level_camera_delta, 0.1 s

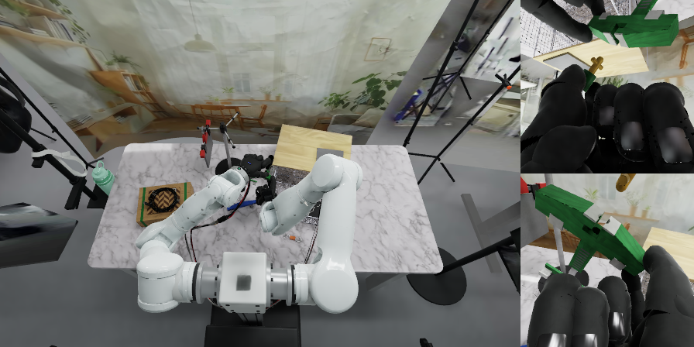R 35 1029 606, 37 -12 92, 49 -82 -30, 15, tips 6 -130 191, 20 -144 183, 11 -119 113, 15 -111 103, 21 -115 96. L 23 939 588, 59 81 6, 14 -18 97, 12, tips -21 145 196, -15 153 196, -11 118 119, -7 115 105, 2 117 92. Camera 1289, -1 85 52, 100 1 0

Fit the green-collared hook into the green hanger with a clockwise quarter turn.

R500500500500500500485t500500500i500500500l500500500 L502503502501500499488t500500500i500500500m500500500
